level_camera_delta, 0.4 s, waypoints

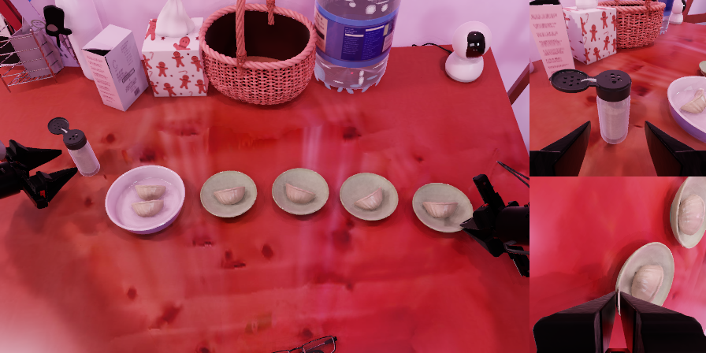R 310 684 412, -36 79 50, -46 -62 64, 5. L -382 652 538, 69 35 64, 68 -1 -73, 57. Camera 708, -3 79 61, 100 3 0

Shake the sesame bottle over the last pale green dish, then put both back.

R498500466500501500495 L518509522500500500502
